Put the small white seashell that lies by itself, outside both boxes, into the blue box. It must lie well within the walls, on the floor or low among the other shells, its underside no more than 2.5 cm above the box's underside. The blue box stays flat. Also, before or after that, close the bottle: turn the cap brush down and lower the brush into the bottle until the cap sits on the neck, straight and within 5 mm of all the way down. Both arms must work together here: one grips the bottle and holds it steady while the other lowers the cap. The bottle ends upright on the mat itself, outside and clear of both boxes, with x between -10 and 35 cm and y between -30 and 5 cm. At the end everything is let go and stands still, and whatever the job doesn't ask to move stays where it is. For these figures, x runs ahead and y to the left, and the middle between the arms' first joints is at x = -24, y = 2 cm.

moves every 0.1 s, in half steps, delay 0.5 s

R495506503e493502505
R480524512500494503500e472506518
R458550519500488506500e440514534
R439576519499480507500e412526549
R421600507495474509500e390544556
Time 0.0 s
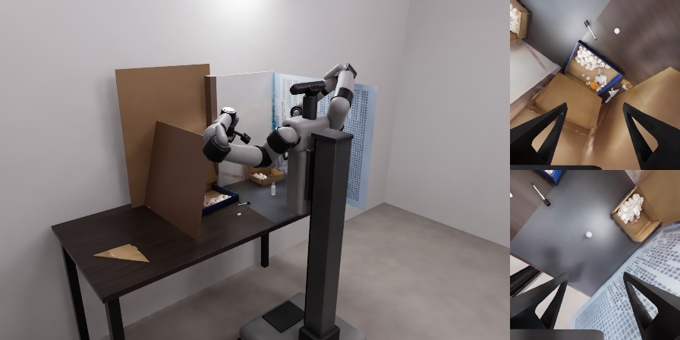C520 R537647728483597519518484597089e599541703 L459629683480596521485518403089e462594582

R402614486493466512500e376562555
R387622454489456517500e370578545
R379622420483452520500e374590532
R380610391481450523500e384596517
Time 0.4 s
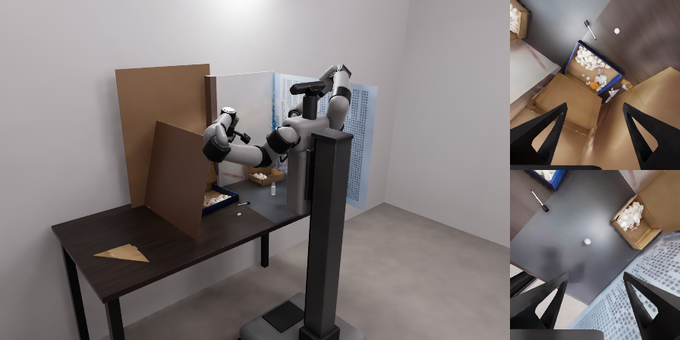C520 R529655732477596518512485598089e589545708 L459629683480596521485518403089e462594582

R387590371478452526500e398592503
R406568366478456523500e417582493
R432546385482466519500e439562488
R459524424488478511500e464538490
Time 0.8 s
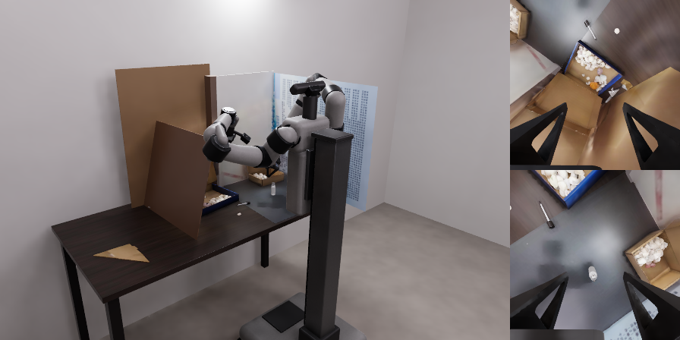C520 R506678727462592504488491599089e566558716 L459629683480596521485518403089e462594582

R486510467496490505500e485516496
R498502496
hold
hold
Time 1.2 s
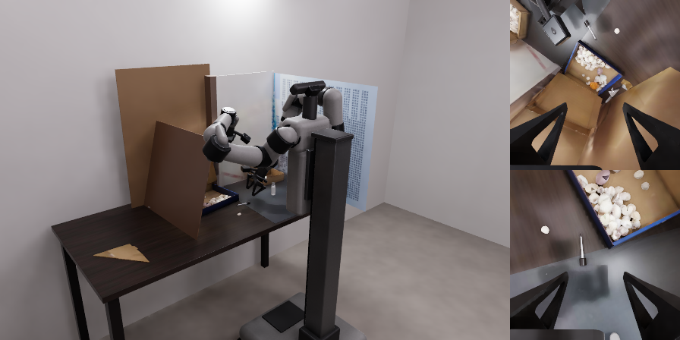C520 R486692703449583479461499592089e550573717 L459629683480596521485518403089e462594582

R500498503
hold
R502504504500500500490
R503510505500500500490
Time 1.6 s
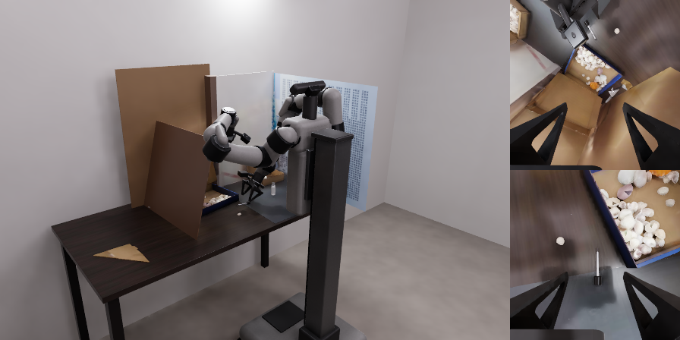C520 R484694698449582475457501590089e546577716 L459629683480596521485518403089e462594582

R505516509500500500478
R509524505500500500484e525532523
R507524504500500500478e531536529
R508522506498504499486
R508518506498502499493
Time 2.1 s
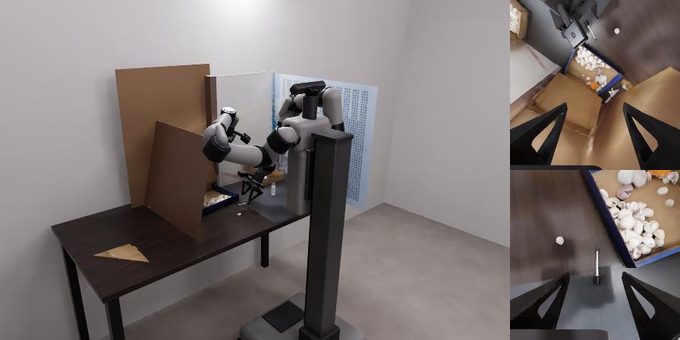C520 R484694700448582475457500590079e547578717 L459629683480596521485518403089e462594582

R500510506
R499508502e523522516
R498508499e529526519
R504512501
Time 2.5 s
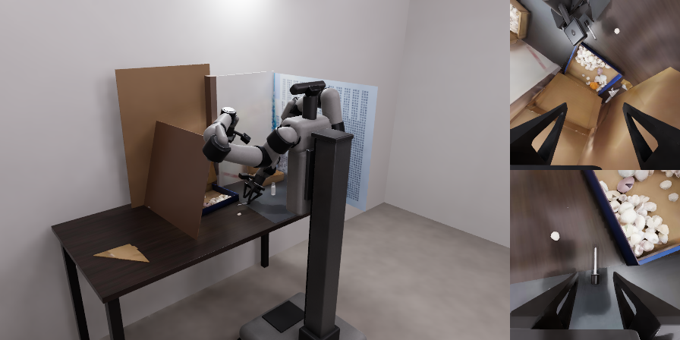C520 R486699700448582475457500590048e550583720 L459629683480596521485518403089e462594582

R511516496
R503510497
R500504497e516514509
Re516512509
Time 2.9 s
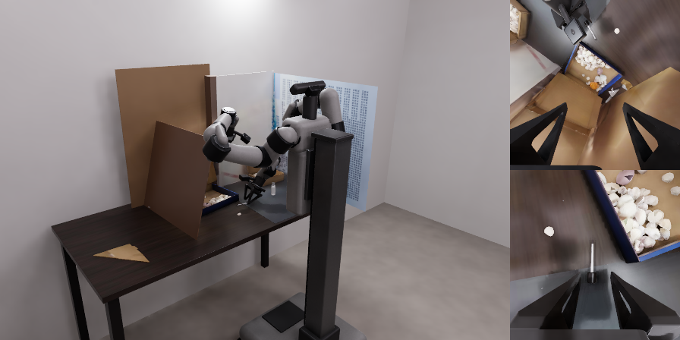C520 R484700702447581476457499590048e552586722 L459629683480596521485518403089e462594582

hold
hold
hold
hold
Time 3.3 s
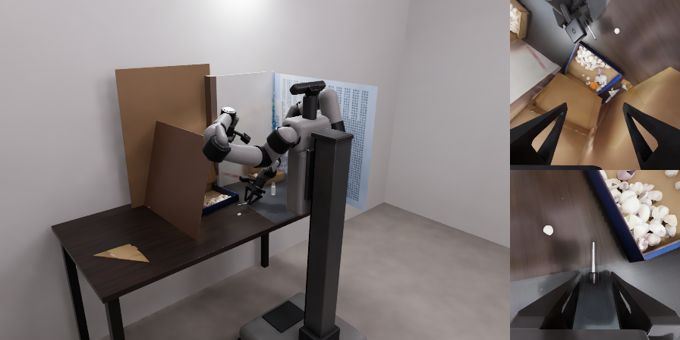C520 R486702702448582475457500590048e554588723 L459629683480596521485518403089e462594582

hold
hold
R501502496500500500494
R502504491500500500494
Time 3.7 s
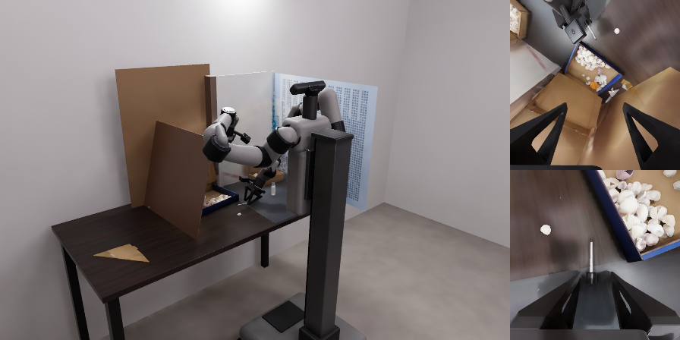C520 R486702702448582475457500591048e556590724 L459629683480596521485518403089e462594582

R501502493500500500488
R500500497500500500488e507506504
R499498502502500501488e507504504
R497498500500500500488
R496498502500500500488
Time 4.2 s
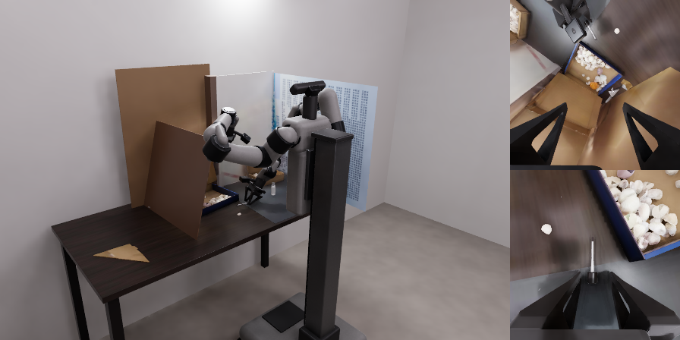C520 R486702701448582475458500591042e556590724 L459629683480596521485518403089e462594582

R497498500500500500488
R496498502502500501490
R496498502502500501491
R496498502502500501494
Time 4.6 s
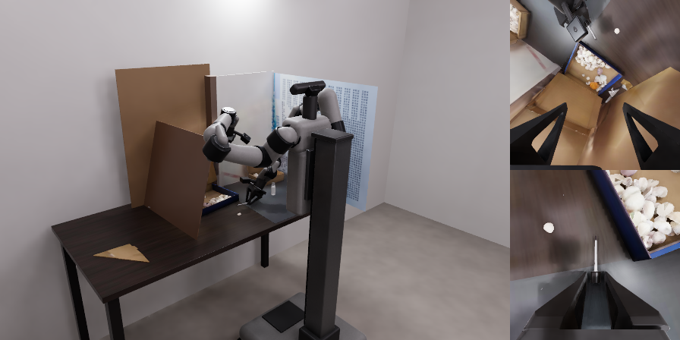C520 R487703701449582475457501590020e557591724 L459629683480596521485518403089e462594582

R496498502500500500495
R496490502500500500504
R496482502
R496462499
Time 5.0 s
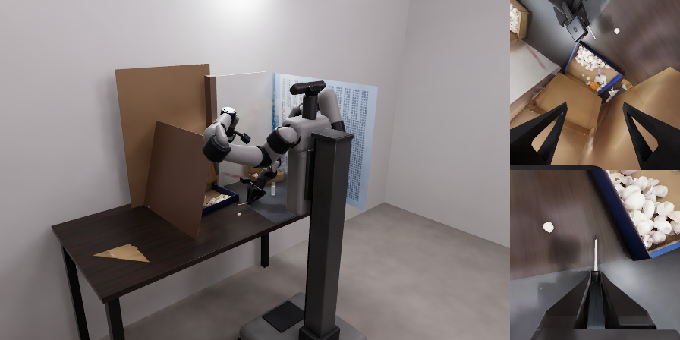C520 R487703701449582475457501590015e557591724 L459629683480596521485518403089e462594582

R496446505e525466508
R494436508e529460509
R496436507
R499462507
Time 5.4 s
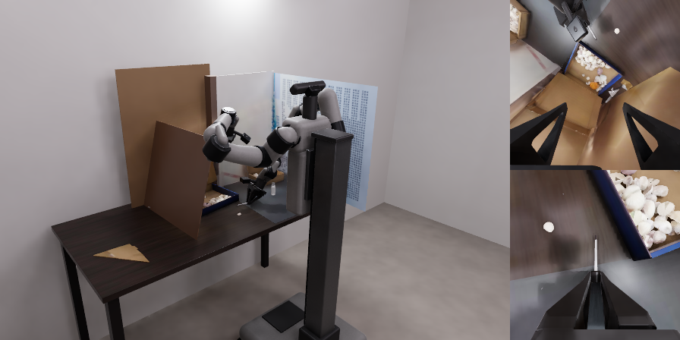C520 R487702700449582475457501590015e557589724 L459629683480596521485518403089e462594582

R495484506
R496496502
hold
hold
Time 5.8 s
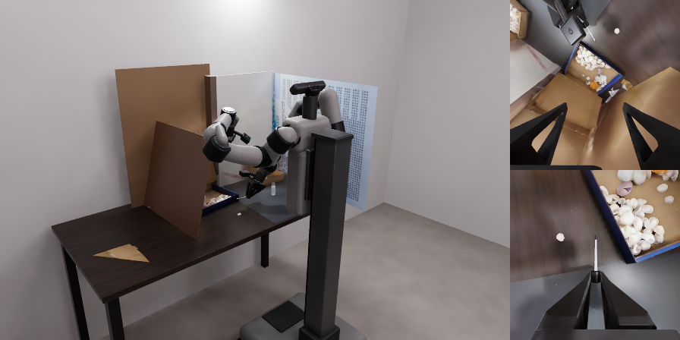C520 R487691700449582475457501590015e560584725 L459629683480596521485518403089e462594582

Re500500500
R499498504504498501500e500498500
R502500510509494502500e500498500
R504500517513490503500e503496500
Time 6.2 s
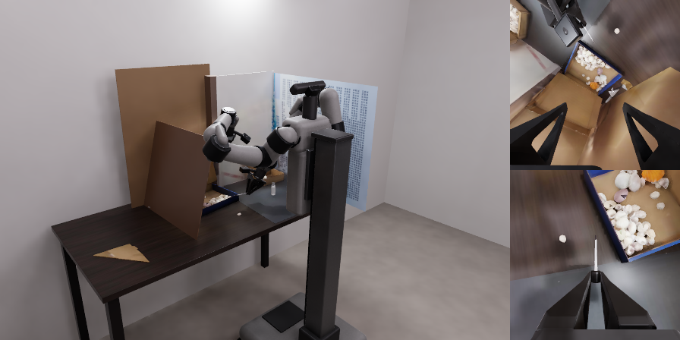C520 R487689700449582475457500590015e562580725 L459629683480596521485518403089e462594582

R508502525516488503500e503494500
R509502533521486502500e503492500
R512502536526484503500e504490498
R512500539529482503500e504488498
R514498543531478503500e506488500
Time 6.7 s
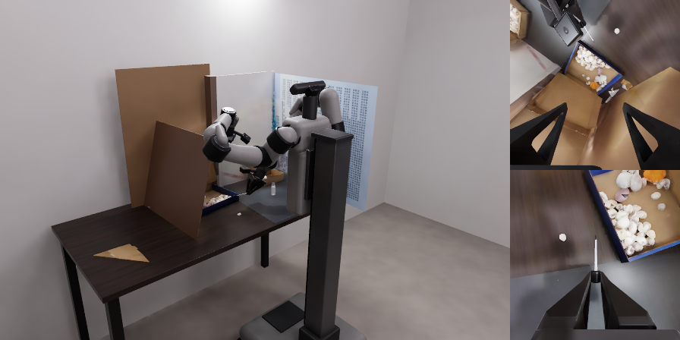C520 R487689701449583476453497588015e562580725 L459629683480596521485518403089e462594582

R511496549533476504500e507486498
R510494553535474506500e507486498
R510490553537472505500e507486498
R508486556542470506500e507484498
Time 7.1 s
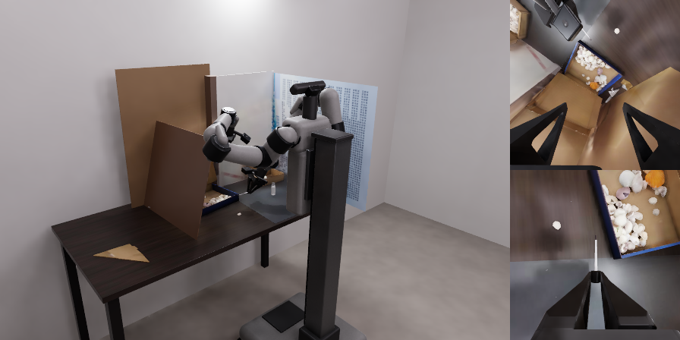C520 R489690707450585483443482580015e562579725 L459629683480596521485518403089e462594582

R506482558543470508500e508484496
R503480555542468506500e508484496
R501474555543466508500e508482496
R499470554545464509500e508482496
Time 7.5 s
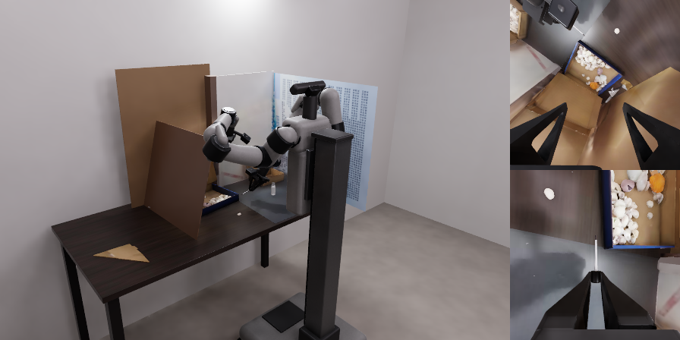C520 R491689715449586493430463561015e564576725 L459629683480596521485518403089e462594582

R499466551545464509500e509482495
R495462546543462508500e509482495
R492460540545460509500e509482495
R490458536545460509500e509482495
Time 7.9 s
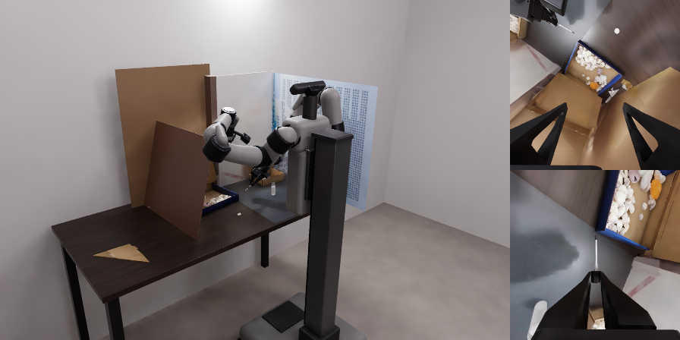C520 R491684728444582508421444524015e566573724 L459629683480596521485518403089e462594582

R491458529542460509500e509482495
R492454522542458509500e511482493
R493456515542456509500e511482493
R494458510540458508500e511482493
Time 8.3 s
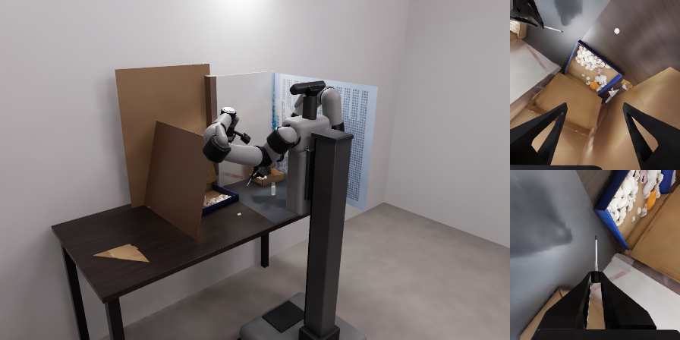C520 R490677736436575516423438483015e567569724 L459629683480596521485518403089e462594582

R494460500536458507500e511484493
R497460495536456507500e511482493
R501464493535458506500e511484493
R505468488532458506500e511484493
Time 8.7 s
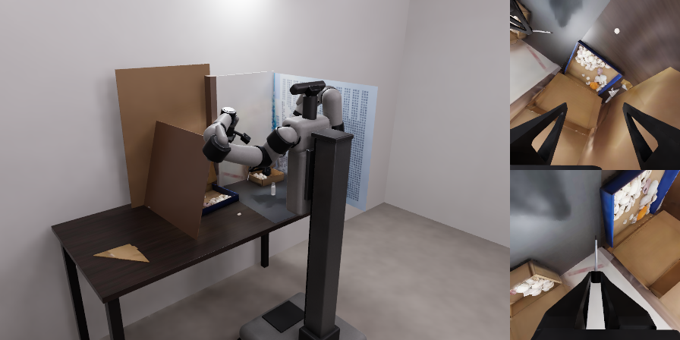C520 R489670740428567517436444448015e569567723 L459629683480596521485518403089e462594582

R506470484530458504500e509486495
R508476481529460503500e508486494
R510478479526462503500e508486494
R514484478523464501500e508488494
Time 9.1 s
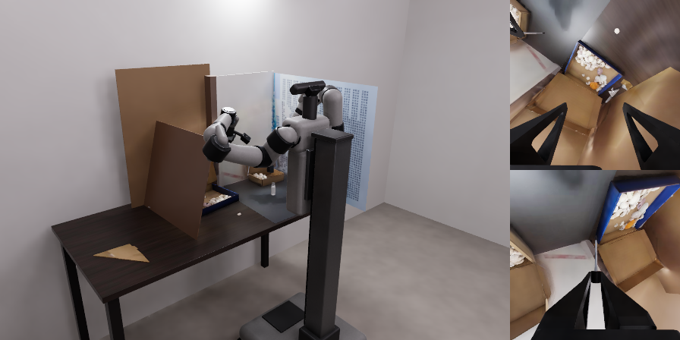C520 R488663739421560510459459419015e571564722 L459629683480596521485518403089e462594582

R518486479520466501500e509488495
R518488479520468501500e508490494
R518494481518472500500e507490495
R517494483516474500500e505492497
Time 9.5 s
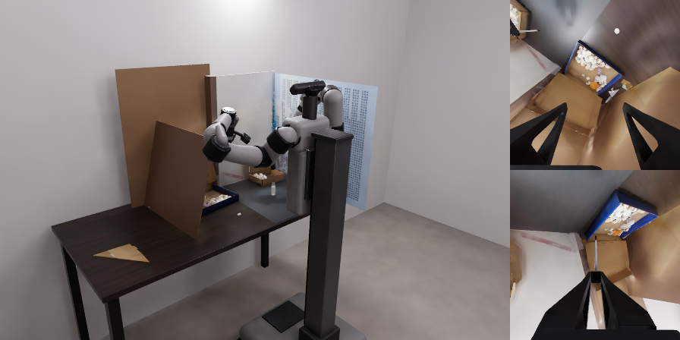C520 R489657735417556498486476404015e573561721 L459629683480596521485518403089e462594582

R517496486511476499500e505492497
R516498487510480498500e505494497
R515498492510486498500e504494495
R512498495507490498500e503494497
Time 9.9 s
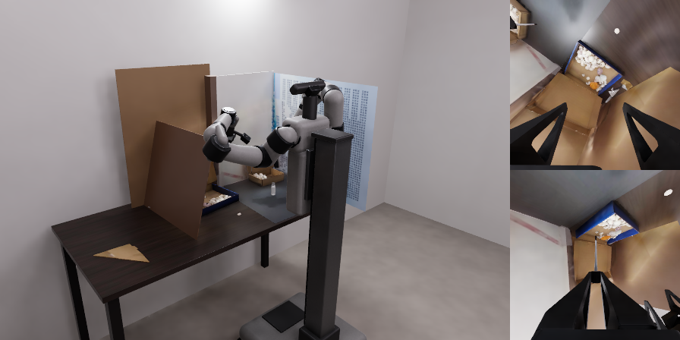C520 R492655731418557488508490401015e574559720 L459629683480596521485518403089e462594582

R508500496503494500500e501498498
R504500498e500500500
R504502498
R505504497
